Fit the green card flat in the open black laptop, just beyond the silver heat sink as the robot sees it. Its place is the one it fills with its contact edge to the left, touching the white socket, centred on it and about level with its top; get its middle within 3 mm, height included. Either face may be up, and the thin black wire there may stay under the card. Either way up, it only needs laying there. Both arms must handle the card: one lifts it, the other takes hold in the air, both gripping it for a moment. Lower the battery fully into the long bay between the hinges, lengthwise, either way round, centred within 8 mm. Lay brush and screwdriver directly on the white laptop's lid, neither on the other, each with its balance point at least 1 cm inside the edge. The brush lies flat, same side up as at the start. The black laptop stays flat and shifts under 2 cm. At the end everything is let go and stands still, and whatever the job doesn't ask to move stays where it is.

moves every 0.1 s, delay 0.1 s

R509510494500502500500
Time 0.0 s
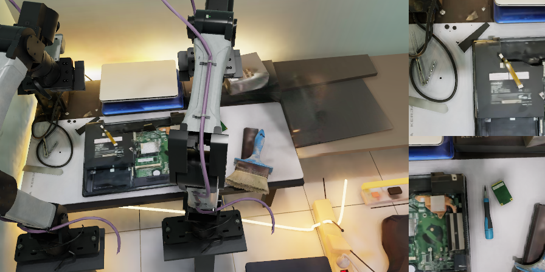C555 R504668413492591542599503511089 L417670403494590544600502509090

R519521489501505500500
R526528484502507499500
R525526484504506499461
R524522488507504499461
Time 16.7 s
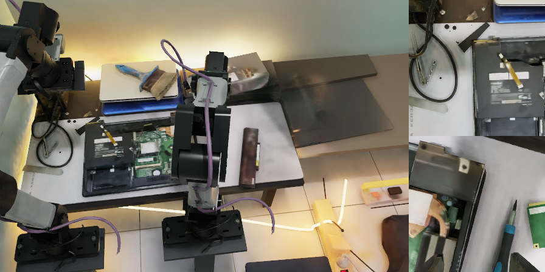C555 R499714419480591537591503540037 L417670403494590544600502509090

R522501479500511497500
R518499484500509497500
R514502489500509498500
R511505491500509498500
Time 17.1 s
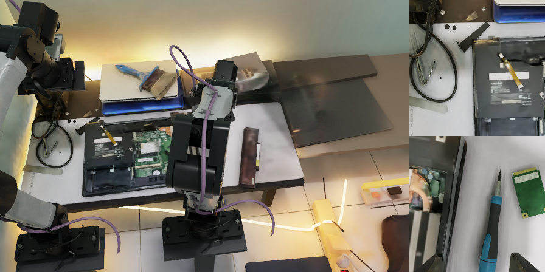C555 R505715413484591538595503532037 L417670403494590544600502509090

R509506492500509497500
R509504496502509497500
R510502499503509496500
R510502500503509497500
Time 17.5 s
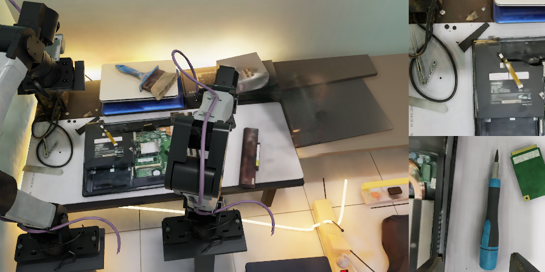C555 R506719410486592536596504527037 L417670403494590544600502509090

R509501500503509497500
R508498501503507497500
R508496502503506497500
R507495502503504497500
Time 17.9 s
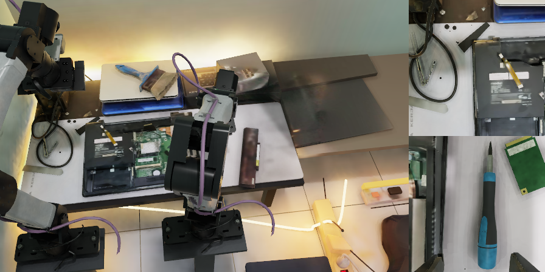C555 R507720410488592536598504522037 L417670403494590544600502509090

R506495502503503497500
R506495502503503497500
R505496501503503497500
R504497500502502498500
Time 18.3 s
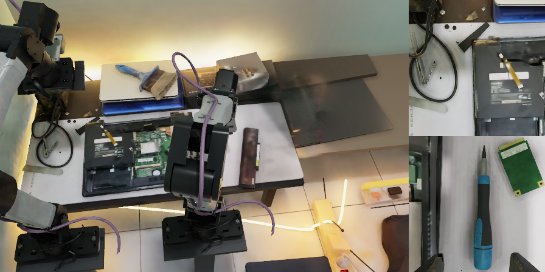C555 R508719410491592539598501520037 L417670403494590544600502509090

R502500499
hold
hold
hold
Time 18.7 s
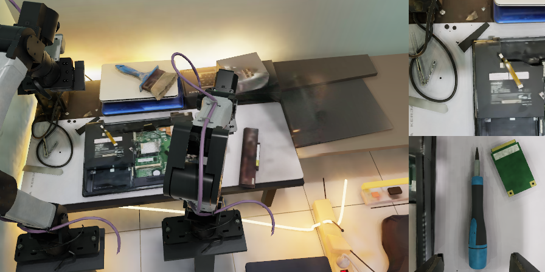C555 R508719410492591540598500519037 L417670403494590544600502509090

hold
R500515500
R500526501
R500533501
R500524504
R501518507
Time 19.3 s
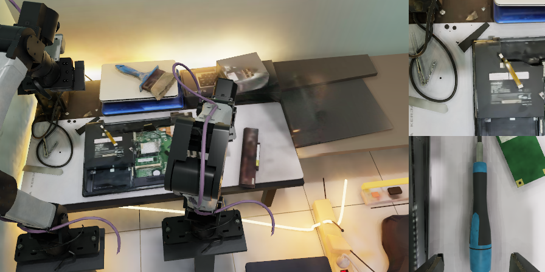C555 R508727408492592538598501519037 L417670403494590544600502509090

R501514508
R501516506
R500515504
R500512504
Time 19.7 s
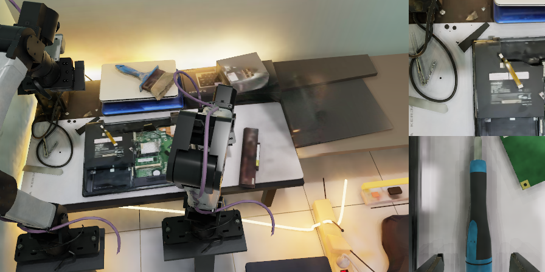C555 R508732409492592539598500519037 L417670403494590544600502509090

R500509504
R500509503
R500510502
R499512501
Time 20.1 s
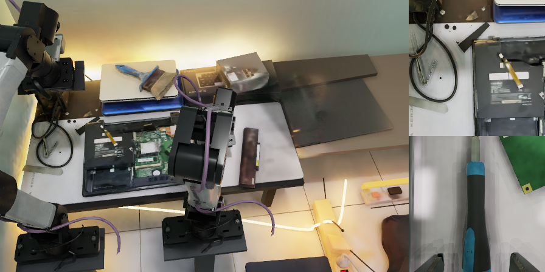C555 R508734410492591540598500519037 L417670403494590544600502509090

R499511500
R500507500
R500504501
R499503501
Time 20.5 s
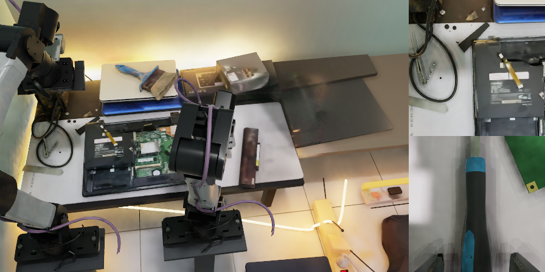C555 R508736410492591540598500519037 L417670403494590544600502509090

R499504500
R499504499
R499503499
R499502499
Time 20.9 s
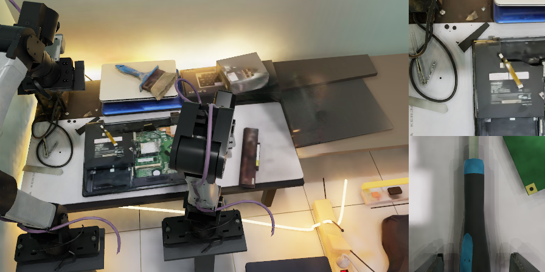C555 R508737410492591540598500519037 L417670403494590544600502509090

hold
hold
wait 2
R499500500500500500462
R499500500500500500462
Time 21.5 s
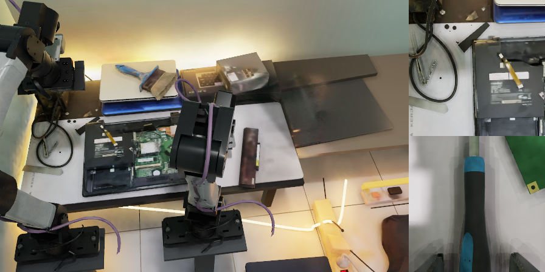C555 R508737410492591540598500519015 L417670403494590544600502509090

R499500500500500500485
R500500500500500500484
R500500500500500500484
R500487500
R500475500
R500461500
R500449503501498500490
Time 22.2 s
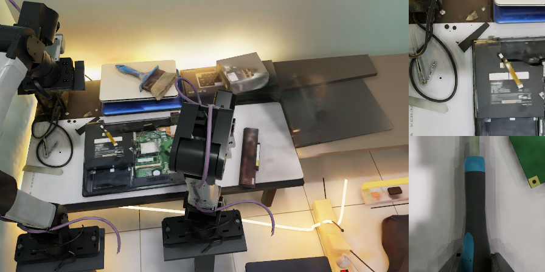C555 R508735409492592539598501519016 L417670403494590544600502509090

R496443504500494500490
R490443501498491501490
R477460505497489501490
R466477509497488501490
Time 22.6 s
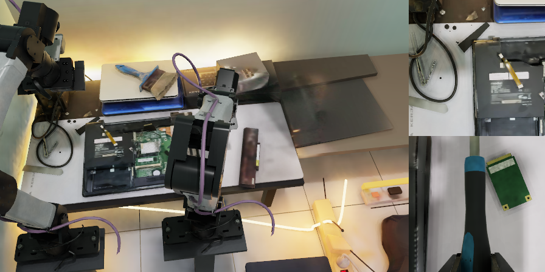C555 R508718414492590542598499522016 L417670403494590544600502509090

R460490511496489501490
R462496516496492501490
R465494522499495500490
R465492527501495500490
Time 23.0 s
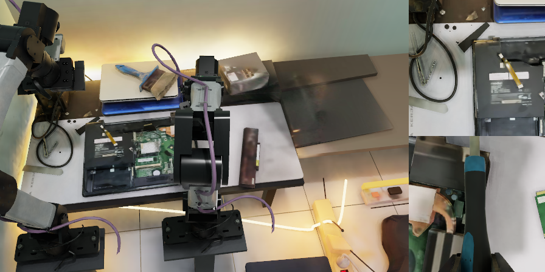C555 R495716418485592536593501536016 L417670403494590544600502509090

R477491522502498500490
R477490525503498500490
R473490526504497499490
R465491531504495499490
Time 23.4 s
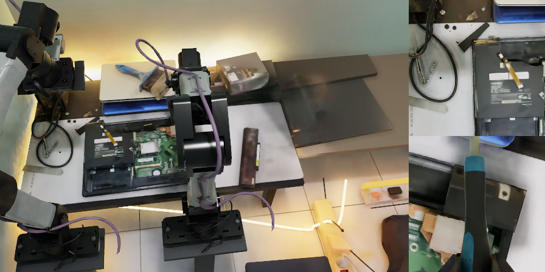C555 R486716423483593533591502541016 L417670403494590544600502509090

R473491525504496500490
R475491526504497500490
R473490526503497500490
R464491531503495500490
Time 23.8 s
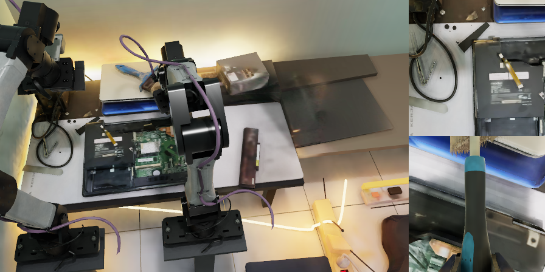C555 R476716429481593533588502547016 L417670403494590544600502509090

R472492523503496500490
R474493522502496500490
R472493523502496500490
R464492529502494500490
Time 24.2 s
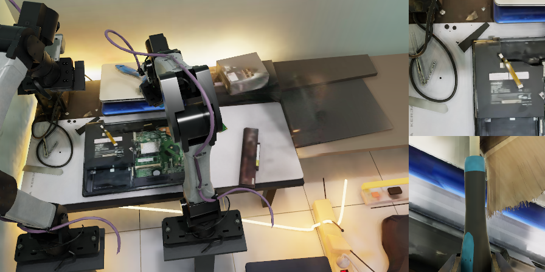C555 R467716436478592532585502553016 L417670403494590544600502509090

R472493520502495500490
R473494518501496499490
R472495519500495499490
R464495525501494499490
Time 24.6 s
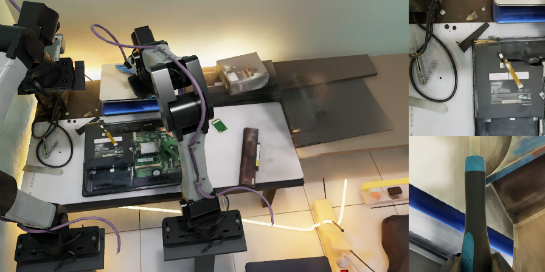C555 R457715443476592532582501558016 L417670403494590544600502509090

R472496518500495500490
R474498515500495499490
R476498514499494499490
R473498517500493499490
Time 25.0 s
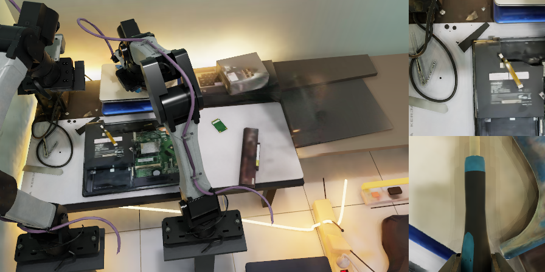C555 R447715450474592531578501562016 L417670403494590544600502509090

R476499513500494499490
R484505506499493499490
R491508502499493499490
R494510500499493500490
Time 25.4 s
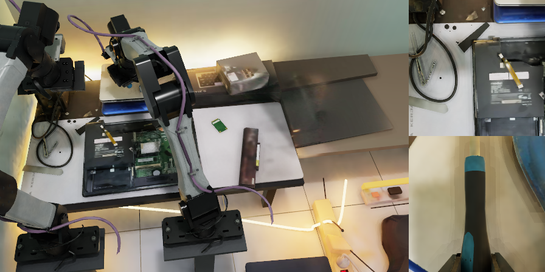C555 R441717455473592530575500566016 L417670403494590544600502509090

R494509501500494500490
R494508502501494501490
R495507502501495501490
R495509501500496501490
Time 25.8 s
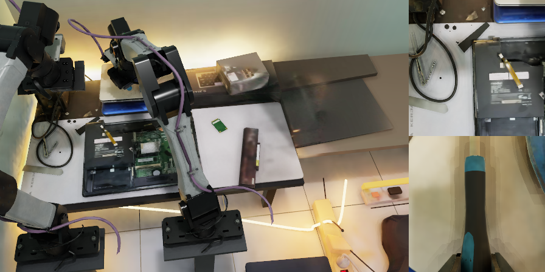C555 R440719455473592528572500569016 L417670403494590544600502509090

R496511500500497501490
R497511500
R497509500
R497505501
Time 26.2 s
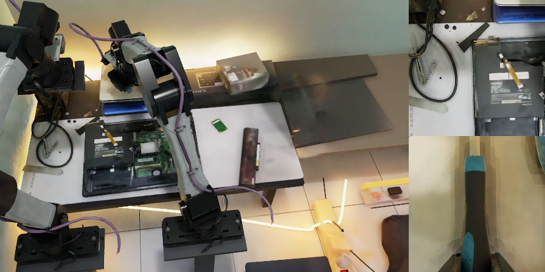C555 R440722454472592528571500570016 L417670403494590544600502509090

R497502501
R497502501
R498503500
R498503500
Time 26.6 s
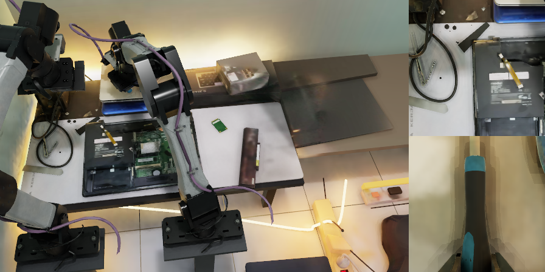C555 R439722455472592528571500570016 L417670403494590544600502509090

R498502500
R498502500
hold
hold
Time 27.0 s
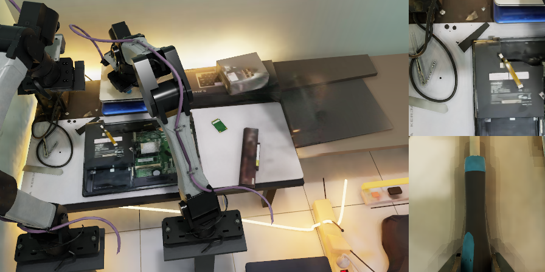C555 R439723455471592527570501571016 L417670403494590544600502509090

hold
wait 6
R500498501500500500522
R500498501500500500522
R500498501500500500518
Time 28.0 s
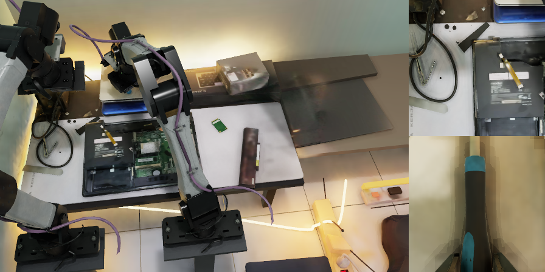C555 R439723455471592527570501571028 L417670403494590544600502509090

hold
hold
hold
R501488498
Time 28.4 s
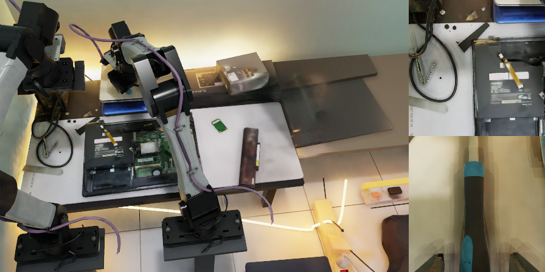C555 R439722455471591528570500571037 L417670403494590544600502509090

R501475498
R501464498
R502458497
R517468489497501498500
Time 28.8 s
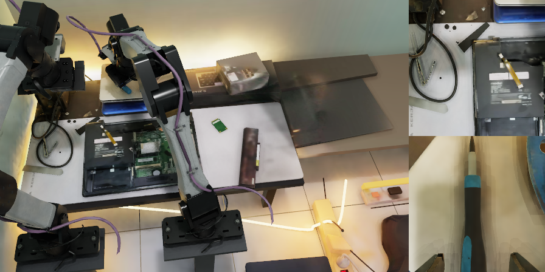C555 R438716456471591528570500571037 L417670403494590544600502509090

R532477482495502497500
R533485480495502496500
R540487480496502496500
R542489479497502496500
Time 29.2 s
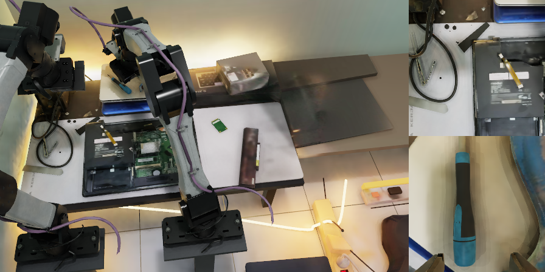C555 R444712454473593525571502570037 L417670403494590544600502509090

R545493476496502496500
R536492481498502497500
R536491482498502497513
R537492481498501497513
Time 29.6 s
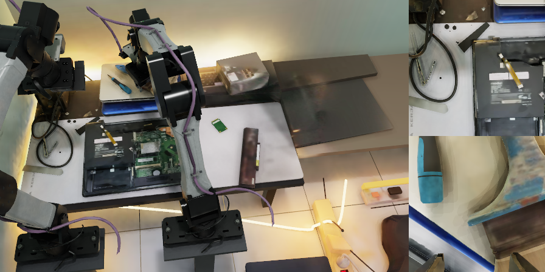C555 R457712450478595521573502568040 L417670403494590544600502509090

R543494478497501496507
R536493481497501497500
R536493481497501497500
R537494479497501496500
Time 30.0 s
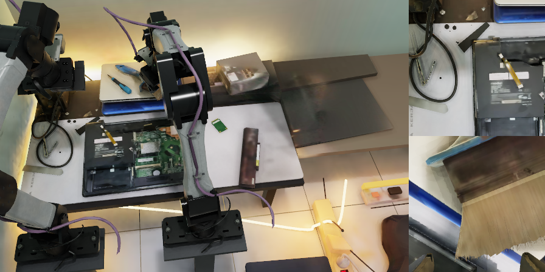C555 R468713446481597518575503566049 L417670403494590544600502509090

R542496475496502495500
R536495478497502496500
R537495479497501496500
R538496478497501495500
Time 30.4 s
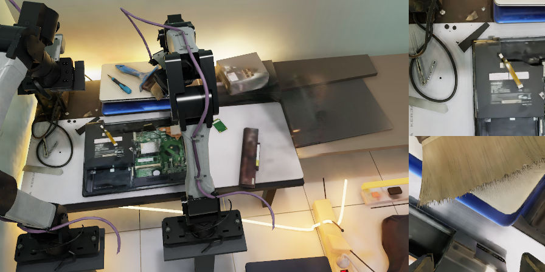C555 R479714442484598514577504564049 L417670403494590544600502509090

R544497475496501494500
R537496478496501495500
R537495478496501494500
R538496477496501494500
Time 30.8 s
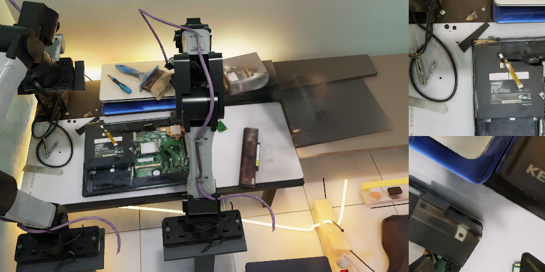C555 R491715439487599511579504561049 L417670403494590544600502509090

R543498473495501494500
R536497476496501495500
R533498477495500494500
R529498478495500494500
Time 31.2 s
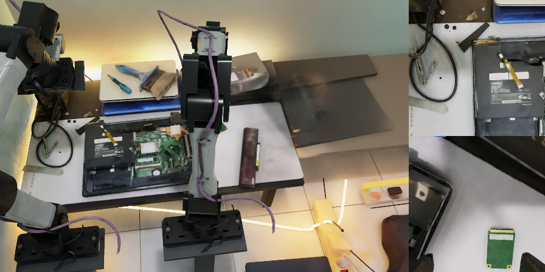C555 R503716435491599508581503558049 L417670403494590544600502509090

R528499477495500494500
R527500477495501495500
R522500479495500496500
R514502482496500496500
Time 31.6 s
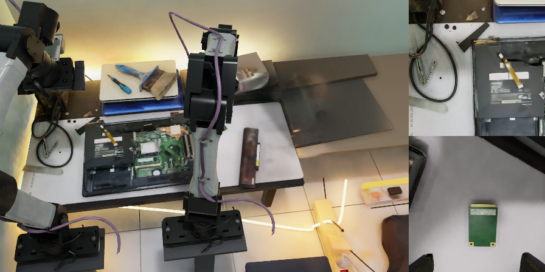C555 R511717432494600505582502558049 L417670403494590544600502509090

R509504484496500496500
R506506485495501496500
R506507488496501496500
R506508489496502496500
